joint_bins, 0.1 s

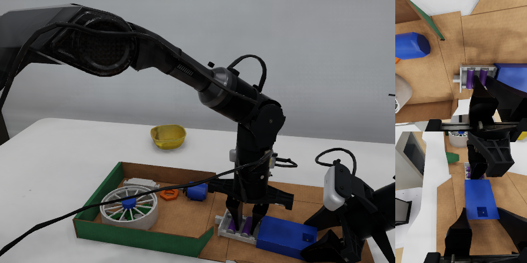R joints -10 129 -39 -91 -46 4, 271 -180 24, 10 69 -71, 99 -15 -1, 64. L joints -53 144 -106 3 56 -47, 287 -70 22, 0 0 -100, -14 -99 0, 20. Camera -167 -73 435, 88 18 -45, 20 -98 0

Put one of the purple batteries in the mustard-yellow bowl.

128 128 128 128 128 128 60 128 128 128 128 128 128 0
